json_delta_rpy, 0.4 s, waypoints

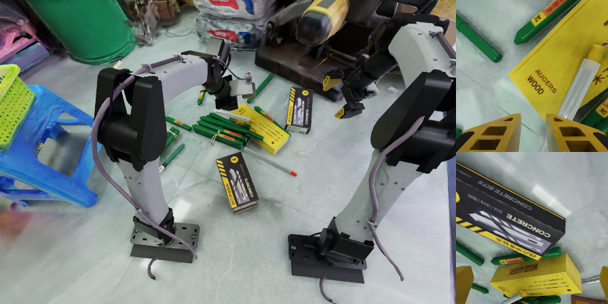R 437 -265 148, 12 27 -95, -94 -29 -20, 94. L 448 57 113, 33 -38 -86, -94 -16 -29, 17. Camera -31 10 618, 47 9 -88, 10 -99 -5

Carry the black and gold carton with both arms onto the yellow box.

{"right": {"position": {"x": 17.4, "y": -2.2, "z": -14.9}, "rotation": {"roll": 3.9, "pitch": 3.2, "yaw": -7.8}}, "left": {"position": {"x": 18.4, "y": -60.7, "z": 3.5}, "rotation": {"roll": -3.2, "pitch": -5.1, "yaw": -8.2}, "grip": 0.12}}
